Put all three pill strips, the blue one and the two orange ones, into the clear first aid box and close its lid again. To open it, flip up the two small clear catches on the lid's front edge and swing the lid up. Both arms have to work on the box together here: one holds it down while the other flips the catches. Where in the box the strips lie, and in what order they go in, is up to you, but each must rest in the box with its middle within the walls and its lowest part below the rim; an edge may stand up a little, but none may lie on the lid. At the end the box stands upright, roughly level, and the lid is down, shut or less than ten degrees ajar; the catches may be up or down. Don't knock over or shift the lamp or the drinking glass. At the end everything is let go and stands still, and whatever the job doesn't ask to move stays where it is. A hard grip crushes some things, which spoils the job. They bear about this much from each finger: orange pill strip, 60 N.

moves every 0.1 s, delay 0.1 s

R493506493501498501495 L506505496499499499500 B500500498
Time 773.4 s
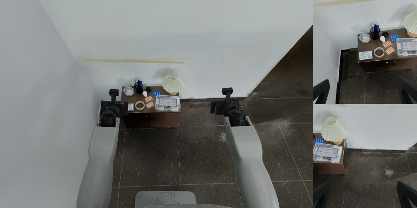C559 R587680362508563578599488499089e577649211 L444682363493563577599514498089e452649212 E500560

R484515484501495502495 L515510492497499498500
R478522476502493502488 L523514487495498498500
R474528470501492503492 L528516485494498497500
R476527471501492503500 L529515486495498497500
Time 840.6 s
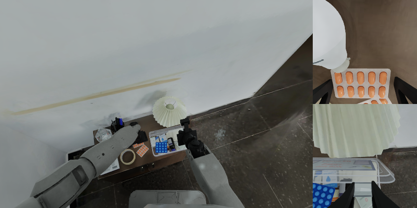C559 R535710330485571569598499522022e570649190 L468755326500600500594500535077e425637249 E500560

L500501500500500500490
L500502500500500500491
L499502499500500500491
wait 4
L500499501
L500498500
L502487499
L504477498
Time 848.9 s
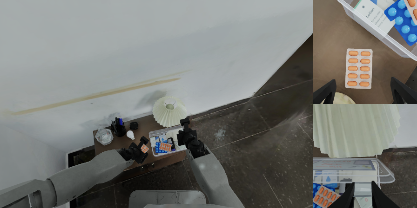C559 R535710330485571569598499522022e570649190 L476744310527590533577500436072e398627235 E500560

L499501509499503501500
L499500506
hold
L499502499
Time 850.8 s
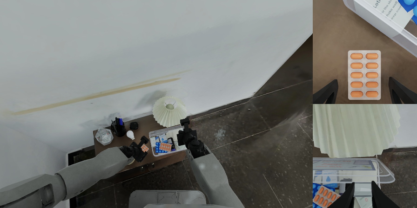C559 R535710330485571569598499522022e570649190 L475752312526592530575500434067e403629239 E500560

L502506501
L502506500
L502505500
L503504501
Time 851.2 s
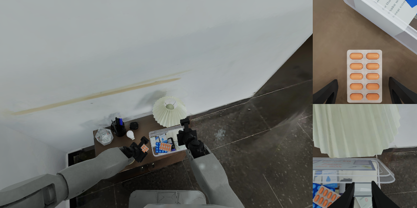C559 R535710330485571569598499522022e570649190 L475754312526592530575500434067e404630239 E500560

L502504501
L503503500
L502503500
L502504501
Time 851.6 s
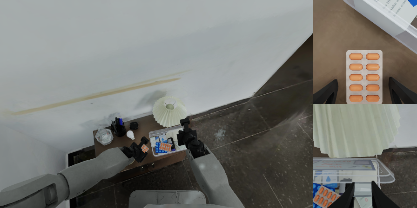C559 R535710330485571569598499522022e570649190 L475754312526592530575500434067e404630239 E500560

L502504501
L502504500501500500471
L502504501501500500471
L504504498499500500483
L505504497499501499491
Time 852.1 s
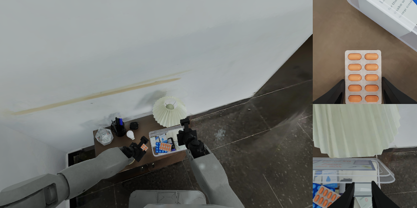C559 R535710330485571569598499522022e570649190 L474754313526591532575502434048e404630239 E500560

L505503497499501499491
L505504496499500499490
L505504497
L505504497
L505504497
L505504497
L505504497
L505504497
L505504497
L505504497
L505504497
L505504497
L505504497
L505504497
L505504497
L504501496
L504498496
L506487492
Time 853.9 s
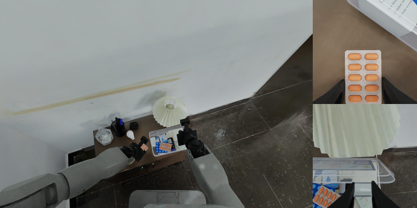C559 R535710330485571569598499522022e570649190 L474754313526591532575502434048e404630239 E500560

L507478489
L505468487504495498490
L500463487508489497490
L501468482509486495490
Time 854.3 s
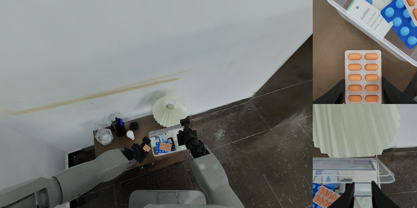C559 R535710330485571569598499522022e570649190 L478744310526589536578502437048e400628235 E500560

L504477478509486495490
L507489484510485495490e501508466
L508496491510485494490e509513470
L511499494511485494490
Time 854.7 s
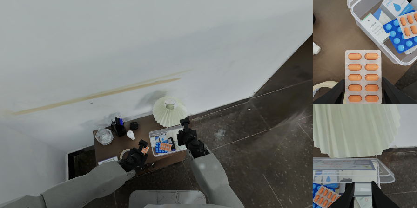C559 R535710330485571569598499522022e570649190 L478735306522581554589505455048e396627223 E500560

L512500493510485494490
L520499500511485494490
L525500505511485495490
L535501509508489496490
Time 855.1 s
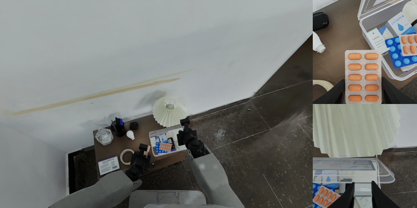C559 R535710330485571569598499522022e570649190 L482733306514570570597504476048e402633216 E500560

L541501512505492496490
L539500516504494496490
L527499515504496498490e530516497
L521502514503496499490e528514496
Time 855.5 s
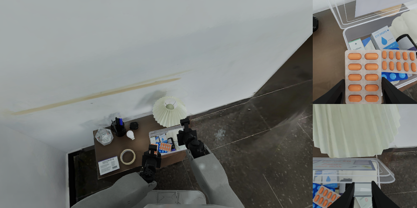C559 R535710330485571569598499522022e570649190 L496734309510564576599501486048e415640214 E500560

L518507510502496499490
L519511503501497499490
L517507505
L512504506501498499490
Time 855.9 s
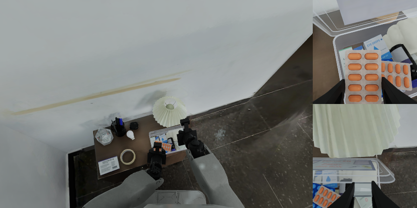C559 R535710330485571569598499522022e570649190 L502736313507562578600501490048e425644214 E500560

L507505506e514506497
L503506505e512505496
L503508503
L505510499
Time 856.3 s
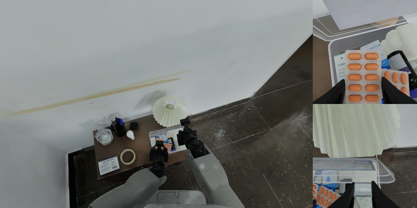C559 R535710330485571569598499522022e570649190 L503737316506560580600501493048e429646214 E500560

L504509499
L504507502
L503504502
L502502502
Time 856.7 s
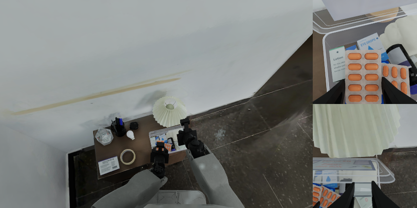C559 R535710330485571569598499522022e570649190 L504741315506561579600501492048e432647214 E500560

L501500502
L501500502
L501500502
L501500502
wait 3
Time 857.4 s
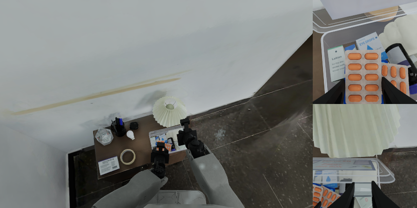C559 R535710330485571569598499522022e570649190 L505741315506561579600501492048e432647214 E500560

hold
L500501500500500500514
L500501500500500500514
L500502500500500500511
hold
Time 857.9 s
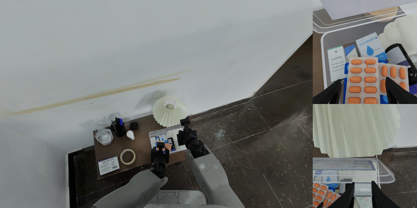C559 R535710330485571569598499522022e570649190 L505741315506561579600501492059e432647214 E500560

hold
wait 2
L496491494
L493480488
L482479482
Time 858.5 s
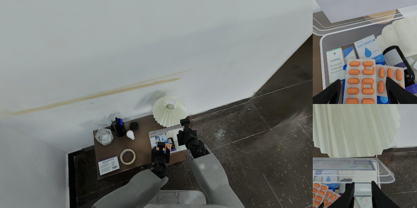C559 R535710330485571569598499522022e570649190 L506737315507560580600499492059e431646214 E500560

L468490476
L460496473e469489471
L472499482e482493477
R502505494502500501500 L477499480
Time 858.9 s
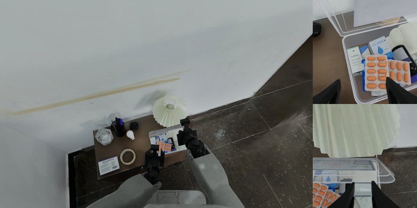C559 R535710330485571569598499522022e570649190 L495731309506560580600500493059e420642207 E500560

R503510488503500501500 L478496476
R504514482503500501500 L471491477
R503512486 L471497483
R505516484502500500500 L472498481499500501521e481489480
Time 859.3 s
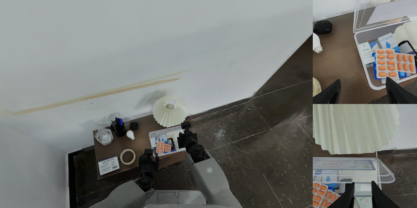C559 R535711327485568572598499521022e571648186 L488728302507560580600500491059e412638201 E500560

R505521481504500501500 L472492480500500500521e480486477
R507525477504500501500 L471489474499500500513
R508535471503500500500 L474495473498501501513
R507538473504499501500 L476496480499500501511
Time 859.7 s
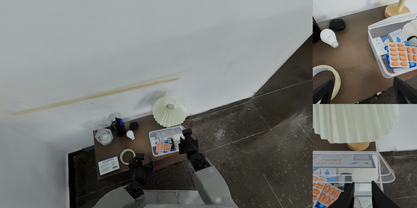C559 R536717321484562576598500521022e572647181 L479724295507560580600499492081e405633194 E500560

R506531480504499501500 L482496489500500501507
R505531484504499500500 L491497495
R504533487505500501500 L496500498e501500493
R502529490504500501500 L498502499e503502492
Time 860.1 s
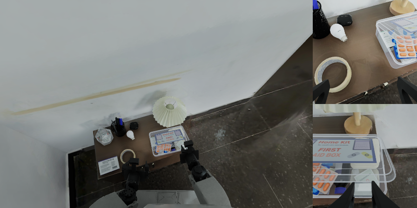C559 R538729313483557580598500521022e574645178 L473722292507560580600500491089e399629191 E500560

R502528493503500500500 L499502498
R502527497504500501500 L503504494
R501524500504500501500 L501504496
R500519501 L499502499
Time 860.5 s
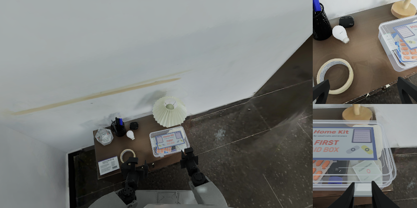C559 R540740309482553583598500521022e573646180 L472722292506560580600501492089e400629190 E500560

R500512501502500500500
R500509502
R499506501501500500524
R499504501500500500524
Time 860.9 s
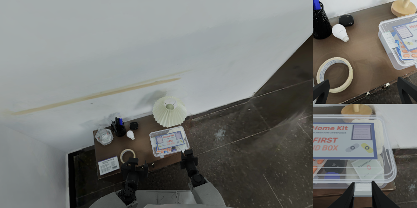C559 R540744310482550585598500521026e572647183 L472722291506560580600501492089e400629190 E500560

R499502501500500500516
hold
hold
hold
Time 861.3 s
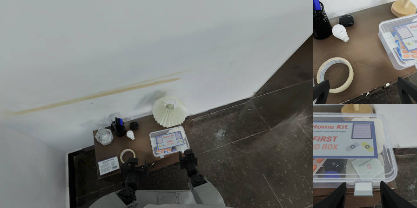C559 R540745310482550585598500521045e572647183 L472722291506560580600501492089e400629190 E500560

hold
R503498491
R506494482
R513488474500497500514 Le503502495
R519489470499494499514 Le504503494
R518493477499495499508 L501502498
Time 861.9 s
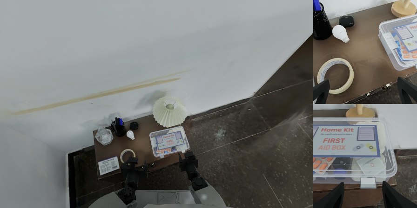C559 R539740304479549585597501524054e574645178 L472722292506560580600501492089e400629190 E500560

R519493486499495498522 L502503497
R514490491500495500521
R512487494501495500512 L499501501
R513492492500495500500
